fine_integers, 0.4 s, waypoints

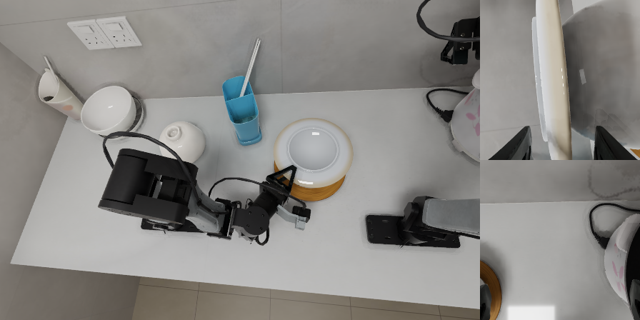R 277 -346 316, 49 2 -87, 2 -100 -1, 98. L 112 -19 102, 81 -57 -13, -10 9 -99, 43. Camera -114 -9 727, 39 18 -90, 8 -98 -16
27726,-34617,31617,-30263,-286,-7838,9820,11215,-1858,10221,-8992,17744,-15354,4344

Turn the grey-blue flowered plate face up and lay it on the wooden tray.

27723,-34616,31618,-30263,-286,-7837,9820,11651,-2918,10616,-9041,17678,-15641,4243
